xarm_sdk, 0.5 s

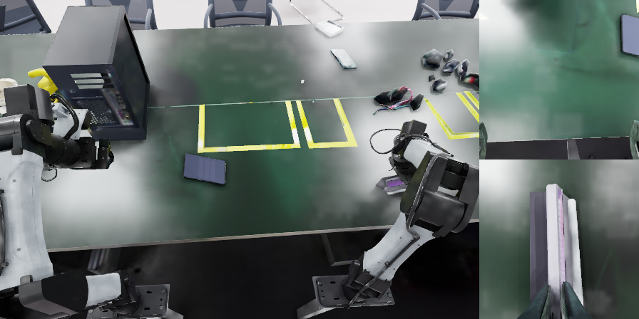R 326 -573 68, 8 -57 -82, -99 -16 1, 9. L 274 357 306, 46 1 -89, 0 -100 -1, 98. Camera -109 17 837, 56 -3 -83, -5 -100 0
right.set_servo_cartesian([325.9, -573.3, 68.2, 179.0, -34.8, -80.5])
right.set_gripper_position(75)
left.set_servo_cartesian([274.3, 356.8, 306.0, -179.3, -27.2, -0.5])
left.set_gripper_position(850)

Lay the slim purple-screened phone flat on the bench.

right.set_servo_cartesian([318.8, -556.9, 111.6, 178.1, -34.0, -80.3])
right.set_gripper_position(0)
left.set_servo_cartesian([274.3, 356.8, 306.1, -179.3, -27.2, -0.5])
